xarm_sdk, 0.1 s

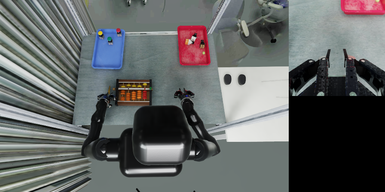R 402 -233 118, 74 1 -67, 2 -100 0, 29. L 391 297 49, 63 -6 -77, -8 -100 0, 29. Camera 8 14 1247, 30 2 -96, 1 -100 -2
right.set_servo_cartesian([401.7, -233.2, 118.3, 179.7, -47.9, 1.3])
right.set_gripper_position(275)
left.set_servo_cartesian([391.1, 297.0, 49.1, 179.7, -39.4, -4.5])
left.set_gripper_position(282)

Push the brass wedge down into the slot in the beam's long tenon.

right.set_servo_cartesian([401.7, -233.1, 118.2, 179.8, -47.9, 1.2])
right.set_gripper_position(282)
left.set_servo_cartesian([404.2, 310.3, 40.3, 179.9, -39.5, -4.5])
left.set_gripper_position(283)
